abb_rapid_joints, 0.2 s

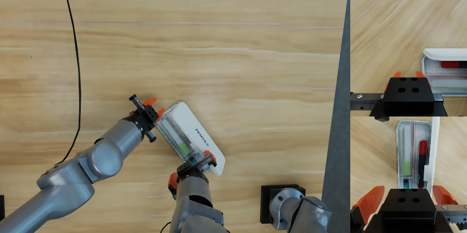R joints 70 112 -79 62 -9 33, 143 -126 91, 10 -14 -99, 59 -79 17, 91. L joints -58 120 -64 -4 5 -4, 287 -46 48, 37 -49 -79, -80 -59 0, 24. Camera 341 -15 734, -12 -11 -99, 0 -99 11
T_ROB_R: MoveAbsJ [69.7,112.2,-78.9,62.4,-8.6,33.3], vmax, fine, tool0;
T_ROB_R: g_MoveTo 90.6;
T_ROB_L: MoveAbsJ [-58.4,120.1,-63.9,-4.1,4.6,-4.3], vmax, fine, tool0;
T_ROB_L: g_MoveTo 24.2;

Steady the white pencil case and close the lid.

T_ROB_R: MoveAbsJ [71.4,113.4,-79.6,61.9,-8.3,34.9], vmax, fine, tool0;
T_ROB_L: MoveAbsJ [-54.2,117.8,-62.5,-3.4,2.2,-1.2], vmax, fine, tool0;
T_ROB_L: g_MoveTo 32.0;
